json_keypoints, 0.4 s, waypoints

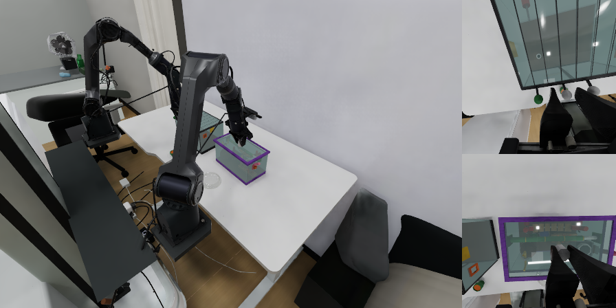R 396 -118 141, 22 -2 -97, -7 -100 1, 22. L 310 202 146, 3 0 -100, -18 -98 -1, 39. Camera -149 -625 653, 55 57 -61, 72 -69 0
{"right": {"points": [369.4, -114.9, 258.4, 397.5, -96.9, 141.3, 394.5, -138.5, 141.6]}, "left": {"points": [307.2, 202.1, 266.2, 305.3, 173.3, 146.0, 315.6, 231.3, 146.4]}}

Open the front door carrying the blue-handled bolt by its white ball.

{"right": {"points": [372.1, -113.2, 269.3, 400.6, -105.0, 152.6, 399.1, -125.0, 152.5]}, "left": {"points": [308.3, 200.1, 267.3, 304.1, 171.2, 147.1, 314.4, 230.3, 147.5]}}
